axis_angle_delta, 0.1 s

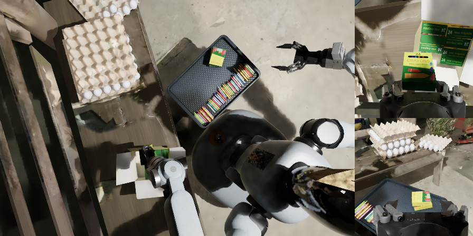R 279 -391 245, 74 35 -57, 41 -91 -2, 85. L 442 288 220, 36 19 -91, -73 66 -15, 66. Camera 404 111 1242, 3 -4 -100, -78 -63 0

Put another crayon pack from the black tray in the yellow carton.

right position: 0.0 0.0 0.0; rotation: -0.49 0.22 -0.84 0.1; gripper: 8.6
left position: -1.3 5.2 -1.1; rotation: 0.98 -0.17 -0.10 10.0; gripper: 4.9
